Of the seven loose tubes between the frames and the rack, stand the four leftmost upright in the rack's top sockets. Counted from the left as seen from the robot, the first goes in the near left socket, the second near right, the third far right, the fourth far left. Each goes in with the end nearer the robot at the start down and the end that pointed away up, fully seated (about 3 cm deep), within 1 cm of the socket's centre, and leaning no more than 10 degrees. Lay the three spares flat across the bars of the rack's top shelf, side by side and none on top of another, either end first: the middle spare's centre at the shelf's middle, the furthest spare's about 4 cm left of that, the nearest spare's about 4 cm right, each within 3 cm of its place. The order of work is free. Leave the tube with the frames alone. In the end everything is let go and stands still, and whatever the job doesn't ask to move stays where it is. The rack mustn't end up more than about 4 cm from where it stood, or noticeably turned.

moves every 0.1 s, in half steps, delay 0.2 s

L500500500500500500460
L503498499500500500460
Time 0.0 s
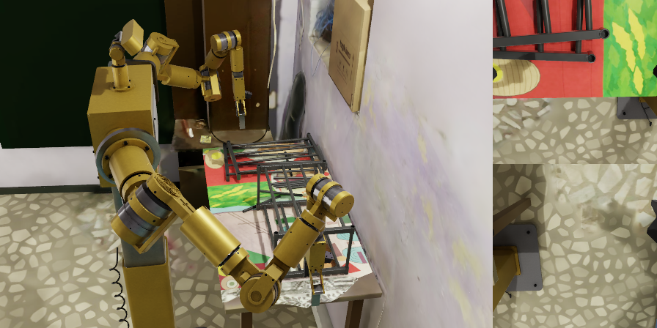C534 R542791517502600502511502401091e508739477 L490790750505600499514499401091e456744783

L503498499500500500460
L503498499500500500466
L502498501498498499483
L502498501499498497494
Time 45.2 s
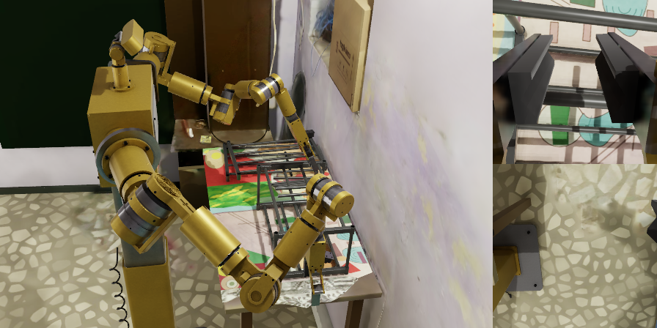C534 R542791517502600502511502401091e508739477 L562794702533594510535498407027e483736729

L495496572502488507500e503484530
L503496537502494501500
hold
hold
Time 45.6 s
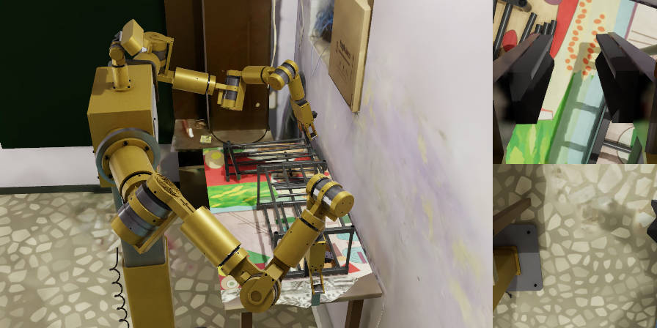C534 R542791517502600502511502401091e508739477 L562793717529595515543502410027e485730738

hold
L479570512509508511500e492522493
L423720548526526536500e471574484
L359818588537538554500e448614479
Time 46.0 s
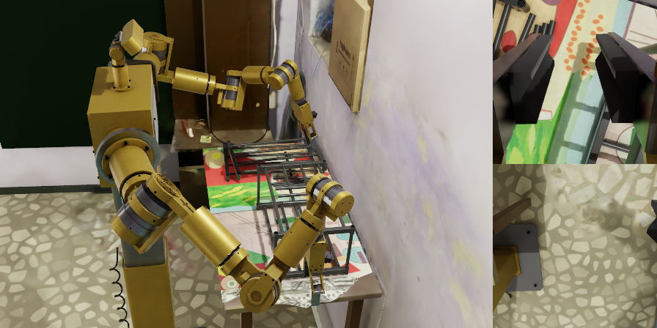C534 R542791517502600502511502401091e508739477 L562798717527595516540504408027e483734737

L392704565524522535500e463576486
L422620546514512521500e473548493
L463560523507508511500e487524496
L477526511504502506500
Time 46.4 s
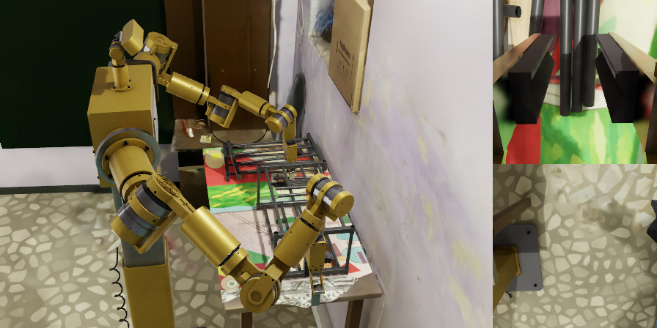C534 R542791517502600502511502401091e508739477 L541844731506595531516529406027e477747735

hold
hold
hold
hold
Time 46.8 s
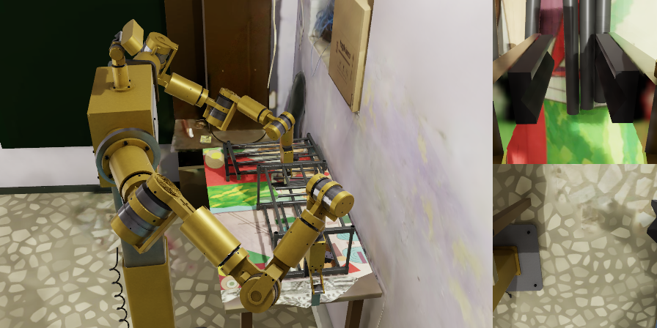C534 R542791517502600502511502401091e508739477 L539846731505595532515531406027e476749734

L503506516499498502500e502498501
L501516547497498508500e503496497
L500518552497498509500e503496497
L498510527e503496497
L501500504
hold
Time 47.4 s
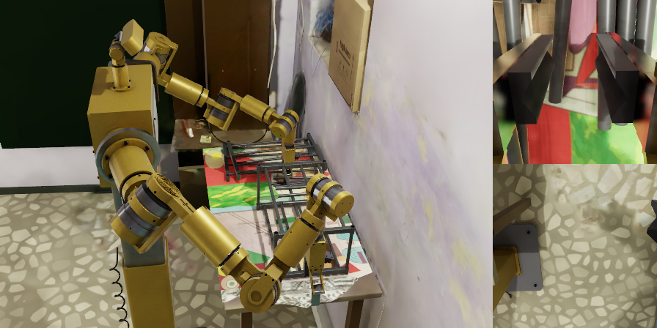C534 R542791517502600502511502401091e508739477 L539848740500595531515531406027e477748734

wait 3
L500502500
L498504499
L496504499
L498504499
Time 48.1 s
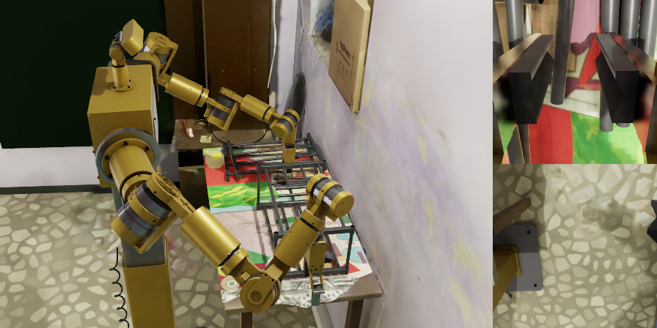C534 R542791517502600502511502401091e508739477 L539848739500595531515530406027e477748733

L500504500
L500504500
L498504499
L498504499
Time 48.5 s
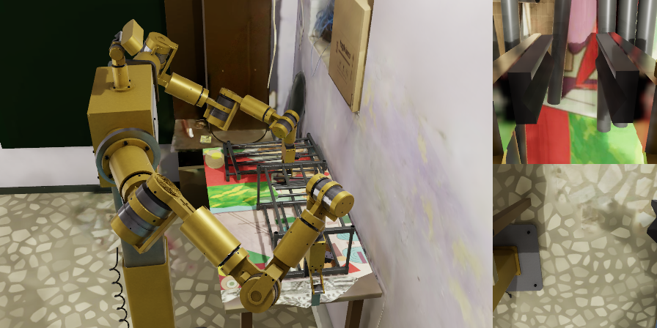C534 R542791517502600502511502401091e508739477 L539849739500595530515530406027e477748733

L500504500
L500504500
L500504500
L500504500
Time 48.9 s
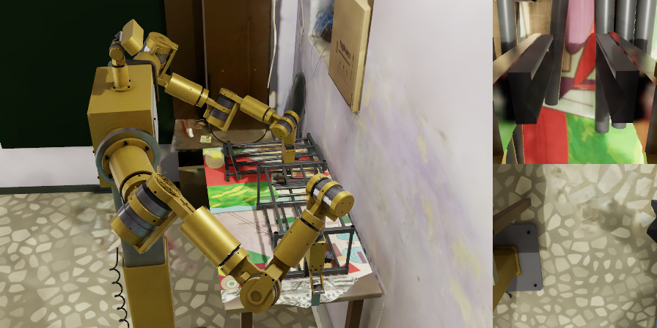C534 R542791517502600502511502401091e508739477 L539850739500595530515530406027e476749733

L500504500
L498504499
hold
hold
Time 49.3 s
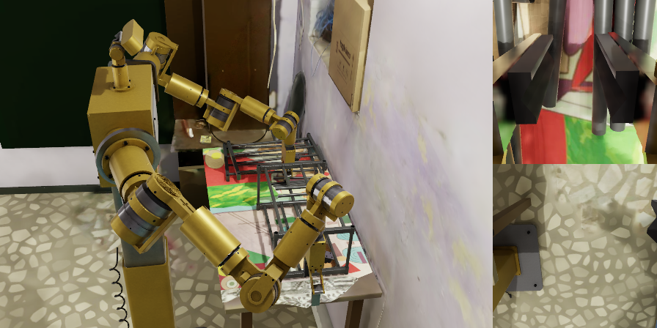C534 R542791517502600502511502401091e508739477 L539850738500595530515530406027e476749732

L500500500
hold
hold
hold
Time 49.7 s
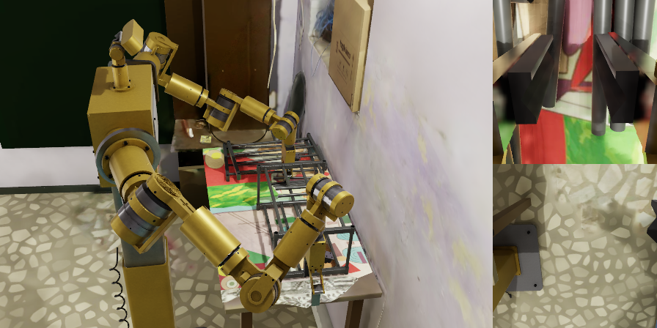C534 R542791517502600502511502401091e508739477 L539850738500595530515530406027e476749732

hold
L501498496
L504498493
L506500489
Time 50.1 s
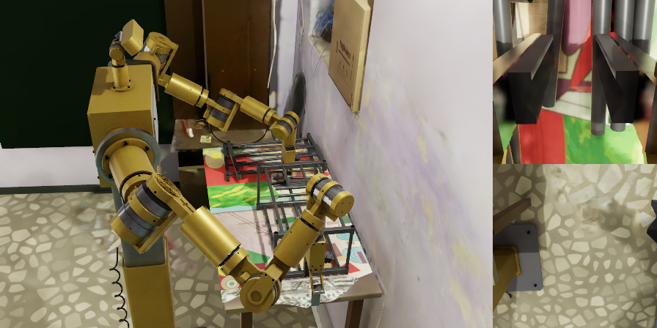C534 R542791517502600502511502401091e508739477 L539850738500595530515530406027e477748731

L504502487
L502500486
L502498486
L501500490
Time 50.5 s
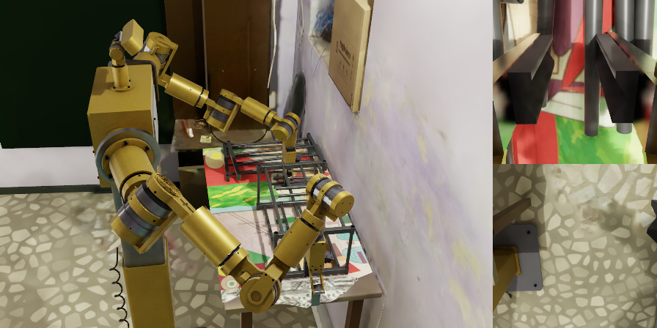C534 R542791517502600502511502401091e508739477 L540851736500595530515530406027e477748729

L501500490
L503498491
L501500496496500499500
L499502502492500497500
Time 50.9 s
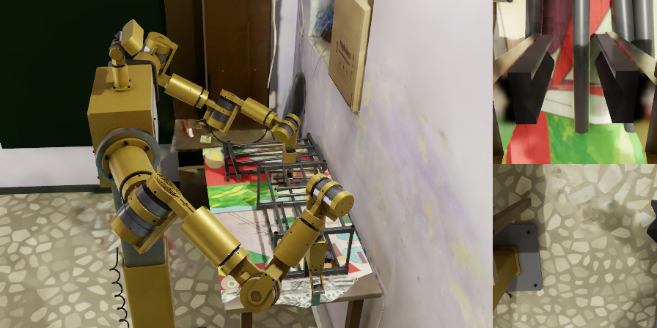C534 R542791517502600502511502401091e508739477 L540851734500595530515530406027e477748729

L497504509490498499500
L498504512490498499500
L499504510492500497500
L497504508494500498500
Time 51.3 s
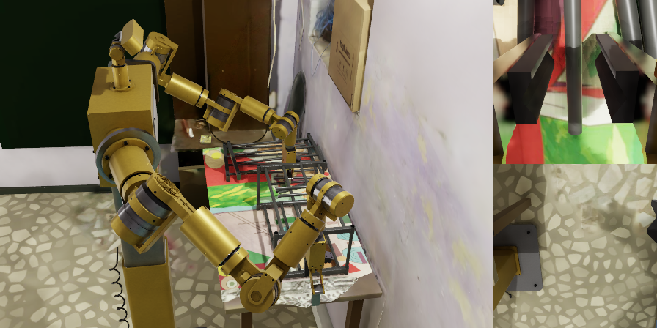C534 R542791517502600502511502401091e508739477 L540851734502597524515523404027e476749734

L498502506
L501502504494498500500
L502504501488500498500
L501504503486500498500
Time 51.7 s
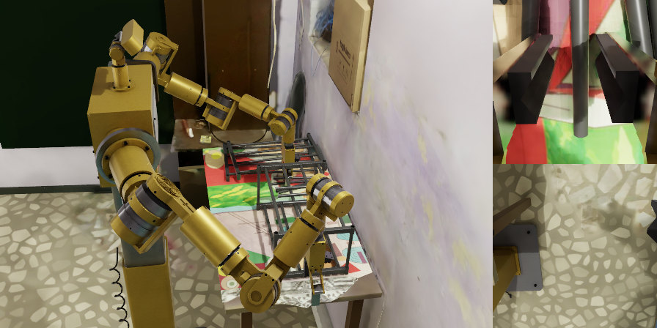C534 R542791517502600502511502401091e508739477 L540852735502598520516520403027e475750739

L498506506488500498500
L500504506492498499500
L499504504492498499500
L500502500491500497500
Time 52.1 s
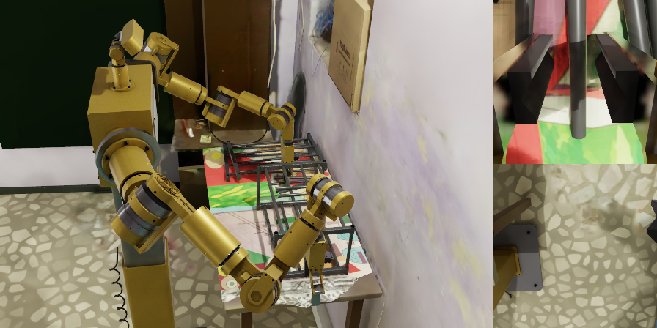C534 R542791517502600502511502401091e508739477 L540853735503599511516510402027e472751746

L499504504491500497500
L498506506490500499500
L499506504492500499500
L501502504
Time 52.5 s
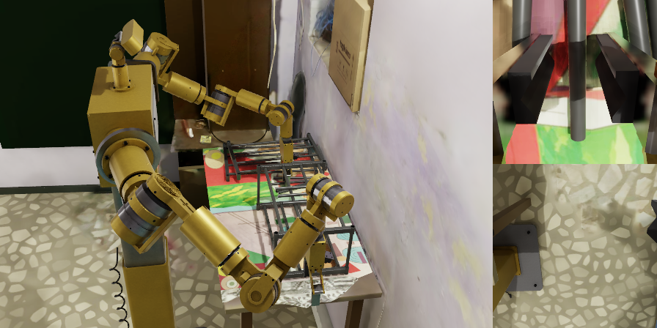C534 R542791517502600502511502401091e508739477 L540853735505600504516503401027e471752749

hold
hold
hold
hold
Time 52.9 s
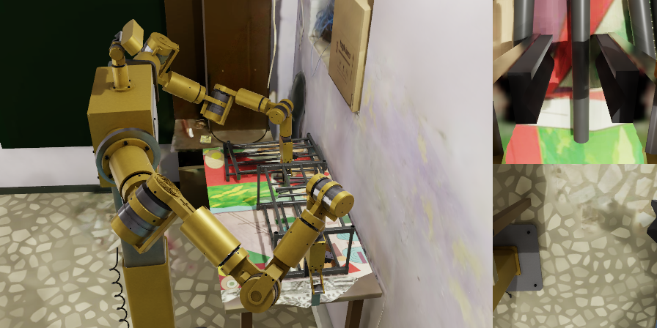C534 R542791517502600502511502401091e508739477 L540854735505600503516502401027e470752751

L500500500500500500473
L500500500500500500473
L500500500500500500484
L500500500500500500491
L500500500500500500491
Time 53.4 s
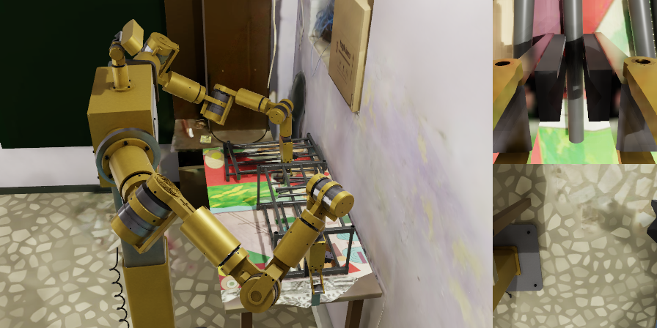C534 R542791517502600502511502401091e508739477 L540854735505600503516502401010e470752751

L500500500500500500491
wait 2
L500490500
L503480499
L502456501
L502436501
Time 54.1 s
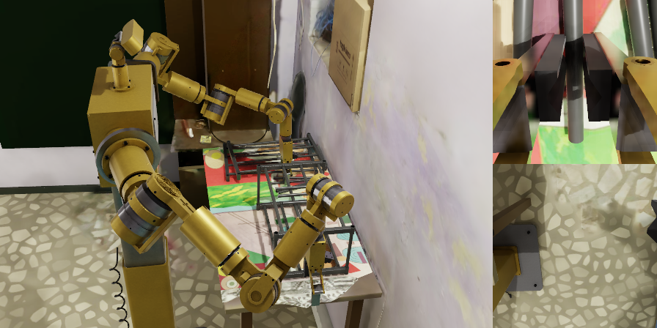C534 R542791517502600502511502401091e508739477 L540852735505600502515502401010e470752753

L506420500491506489491
L508412496484512480491
L503412505482514477491
L506410502482516477491
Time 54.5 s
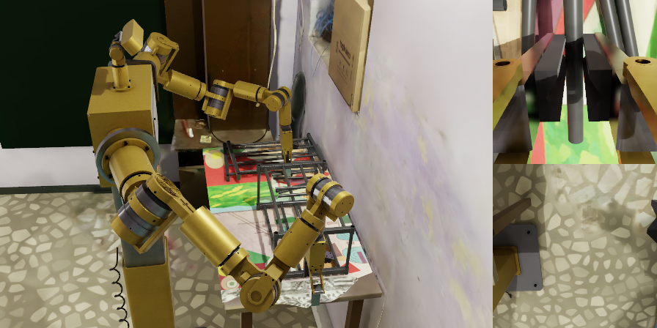C534 R542791517502600502511502401091e508739477 L541834733514599494509492401010e466750763

L506408500482516477491
L509408499482514477491
L504412487482514477491
L500414475482516477491
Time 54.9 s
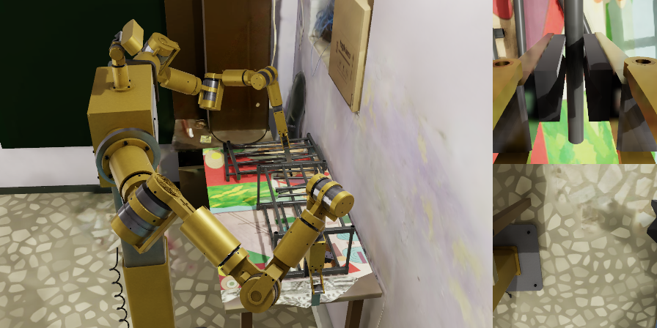C534 R542791517502600502511502401091e508739477 L542817732527594480496480402011e458750775

L491424457484516478491
L486432447484514478491
L481442437482516479491
L480446434482516479491
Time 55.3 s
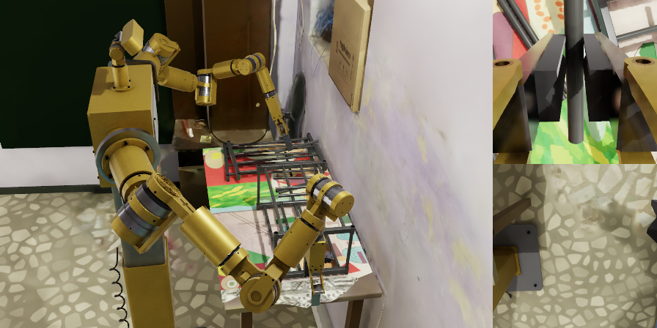C534 R542791517502600502511502401091e508739477 L541798720540583462478468408011e449751783

L478448432482516479491
L476446431482516479491
L477446429482516479491
L477446423482518479491
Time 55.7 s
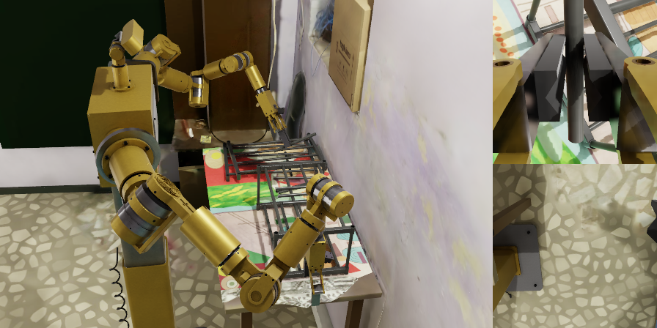C534 R542791517502600502511502401091e508739477 L537787707546572448464462415011e443754785

L476448425482516479491
L478446427482516479491
L477446429482516479491
L477444429482516479491
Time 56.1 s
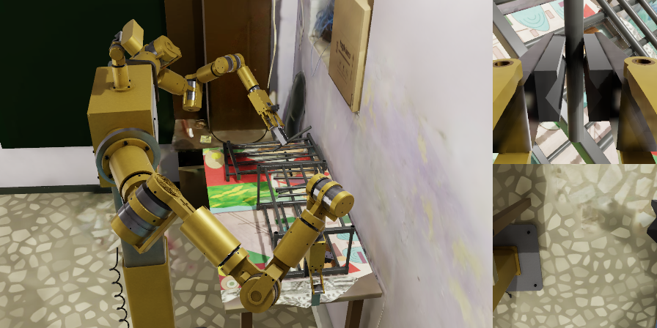C534 R542791517502600502511502401091e508739477 L533773690550554432445459427011e437759783

L478446427481516481491
L478444427479516480491
L480444428480516479491
L479446430482516479491
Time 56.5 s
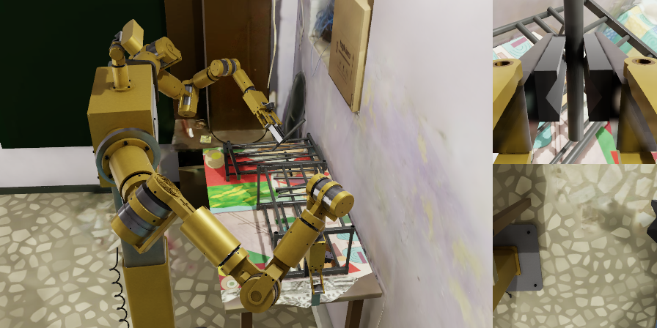C534 R542791517502600502511502401091e508739477 L529762677548538421432460439011e434764779

L480444428481516481491
L480442428481516481491
L487466458489510488491
L496492488
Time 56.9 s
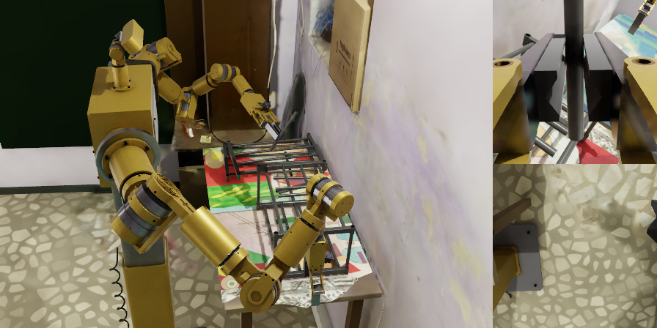C534 R542791517502600502511502401091e508739477 L525750662543519412419465453011e434769774

hold
hold
L504504493497500501491e499506491
L515512473492498497491e497520470
L528526448489498494491e493536439
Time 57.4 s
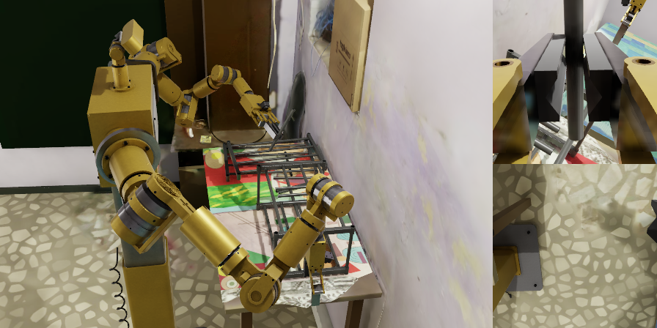C534 R542791517502600502511502401091e508739477 L524749660542517411418465455011e434772769

L531546420487498496491e490548410
L529558392484496497491e481552384
L519572367484496497491e471550366
L502578347487496496491e462542355
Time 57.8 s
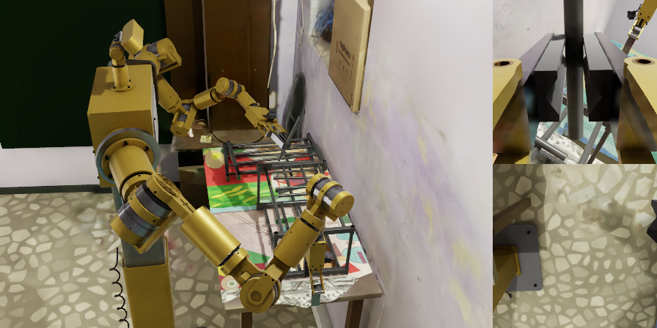C534 R542791517502600502511502401091e508739477 L532757647546506411418466455011e431779754

L482576336489496496491e452530351
L465566331492498497491e449516355
L453552337494498498491e449502367
L449532361e454494390
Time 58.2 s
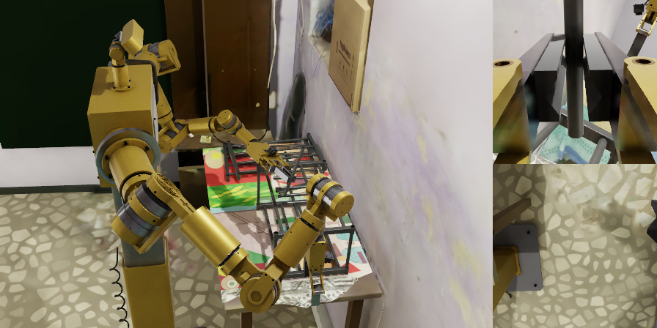C534 R542791517502600502511502401091e508739477 L531774612550498413418468453011e423785724

L453522388498500499491e461490413
L468506431e477492448
L485500470e490496480
L496500492
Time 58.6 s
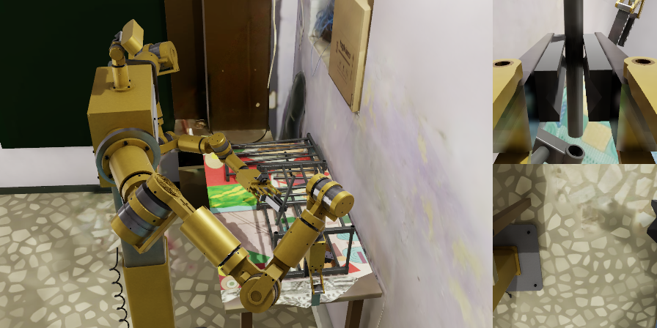C534 R542791517502600502511502401091e508739477 L524778593550497414417469453010e417785709

hold
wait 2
L502508501e505500504
L508522501e513500511
L510528501e515500511
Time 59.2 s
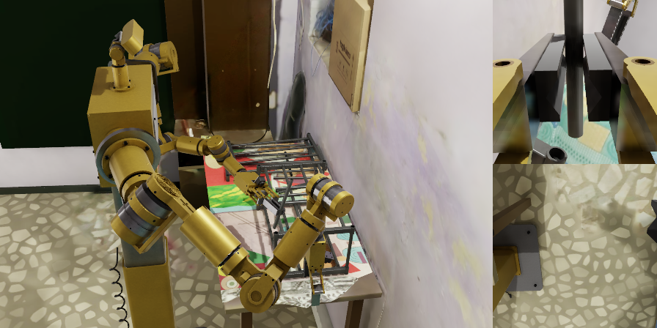C534 R542791517502600502511502401091e508739477 L523779592550496414417469453011e417785708

L508516503e509500505
L503504503
L500500500
hold
